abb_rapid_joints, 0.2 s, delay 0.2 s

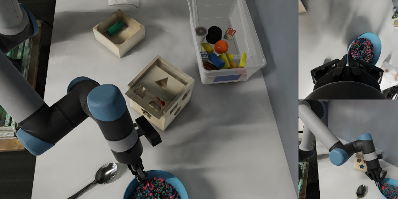R joints -230 -66 104 -155 -96 -78, 522 -447 56, 21 -40 -89, 40 -79 46, 4. Camera 542 -604 841, 2 45 -89, 100 -6 -1
MoveAbsJ [-229.6,-66.3,104.4,-154.5,-96.0,-78.0], vmax, fine, tool0;
g_MoveTo 3.8;

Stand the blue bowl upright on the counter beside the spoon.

MoveAbsJ [-229.5,-67.0,104.4,-153.8,-96.0,-77.9], vmax, fine, tool0;
g_MoveTo 59.5;
